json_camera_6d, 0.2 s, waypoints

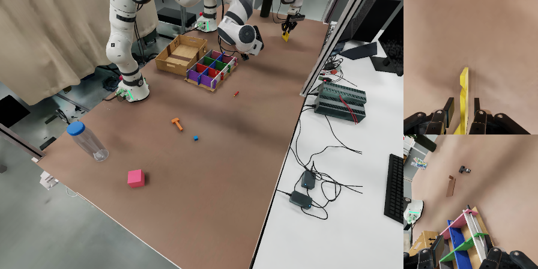R 237 -502 1099, 14 -24 96, 41 90 16, 60. L 753 -900 1627, 3 58 81, -98 17 -9, 32. Camera 858, -2 -59 -81
{"right": {"position": [0.237, -0.502, 1.099], "rotation": [0.900, -0.375, -0.223, 0.414, 0.896, 0.161], "gripper": 0.060}, "left": {"position": [0.753, -0.900, 1.627], "rotation": [0.192, 0.794, -0.576, -0.981, 0.170, -0.092], "gripper": 0.032}}

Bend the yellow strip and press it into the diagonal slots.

{"right": {"position": [0.197, -0.585, 1.139], "rotation": [0.889, -0.238, -0.390, 0.349, 0.904, 0.246], "gripper": 0.028}, "left": {"position": [0.750, -0.913, 1.611], "rotation": [0.185, 0.796, -0.576, -0.982, 0.166, -0.086], "gripper": 0.000}}
